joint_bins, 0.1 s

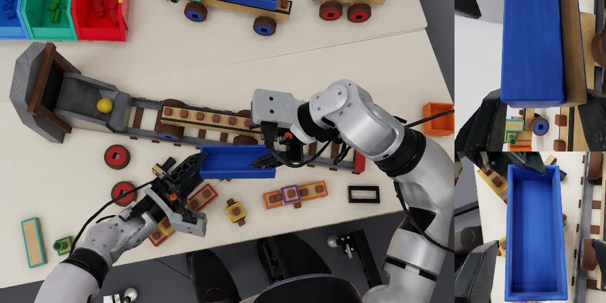R joints -93 -52 46 5 54 70 63, 286 -10 209, -3 69 -72, 96 -17 -21, 64. L joints 84 128 60 -12 1 -25 31, 284 79 147, 56 -81 -14, -25 0 -97, 42. Camera 138 62 822, 23 -4 -97, -17 -98 0

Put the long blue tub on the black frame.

128 128 128 128 128 128 128 199 127 128 129 128 128 128 126 0
